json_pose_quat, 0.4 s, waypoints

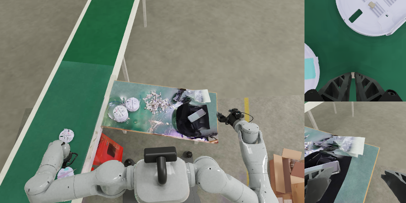R 389 -442 219, 80 15 -58, 16 -99 -3, 79. L 194 593 7, 0 15 -99, 100 -4 0, 4. Camera -105 27 1299, 49 -1 -87, -5 -100 -2
{"right": {"position": [0.389, -0.442, 0.219], "rotation": [0.049, -0.885, -0.066, -0.457], "gripper": 0.079}, "left": {"position": [0.194, 0.593, 0.007], "rotation": [0.053, -0.721, -0.689, -0.054], "gripper": 0.004}}

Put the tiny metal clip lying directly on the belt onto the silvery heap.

{"right": {"position": [0.389, -0.442, 0.218]}, "left": {"position": [0.194, 0.593, 0.019], "rotation": [0.052, -0.722, -0.688, -0.054], "gripper": 0.000}}
